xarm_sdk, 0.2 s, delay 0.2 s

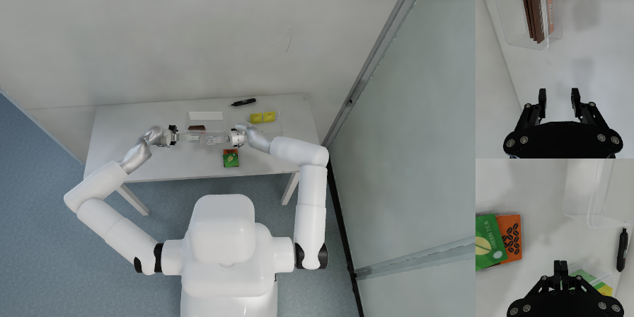R 600 -15 82, 52 14 -84, 83 13 54, 0. L 566 251 170, 56 -5 -83, -82 7 -56, 31. Camera -126 -22 1251, 46 -1 -89, -2 -100 0
right.set_servo_cartesian([599.7, -15.0, 82.5, 147.3, -2.8, 100.9])
right.set_gripper_position(0)
left.set_servo_cartesian([565.6, 251.4, 169.9, -145.9, -0.3, -94.9])
left.set_gripper_position(392)

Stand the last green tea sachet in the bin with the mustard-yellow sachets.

right.set_servo_cartesian([593.1, -6.7, 55.4, 147.7, -0.7, 104.8])
left.set_servo_cartesian([565.6, 251.4, 169.9, -145.8, -0.3, -95.0])
left.set_gripper_position(391)
